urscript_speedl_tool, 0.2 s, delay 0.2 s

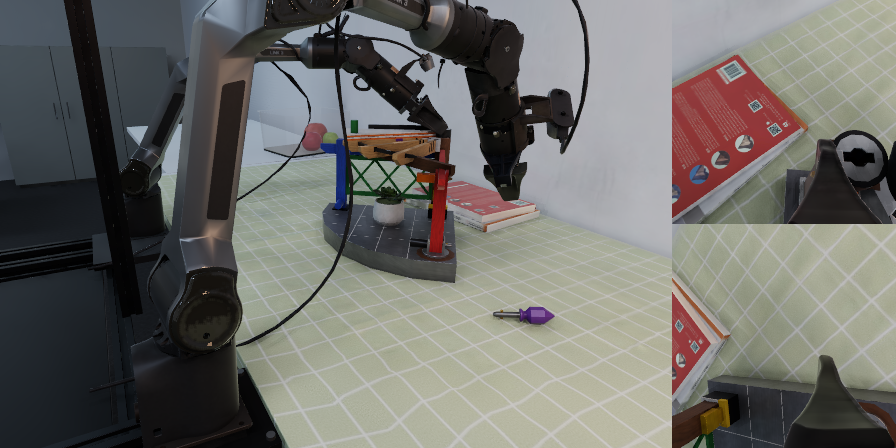R 258 169 641, 37 85 37, -25 48 -84, 37. L 204 119 892, 78 61 -14, -18 0 -98, 29. Camera 337, 0 34 94, 100 0 0

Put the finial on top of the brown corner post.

speedl(in_tool([0.019, 0.117, 0.065, -0.42, -0.11, -0.11]), a=5) # right
rq_move(158) # right
speedl(in_tool([0.000, 0.000, 0.000, 0.00, 0.00, 0.00]), a=5) # left
rq_move(255) # left
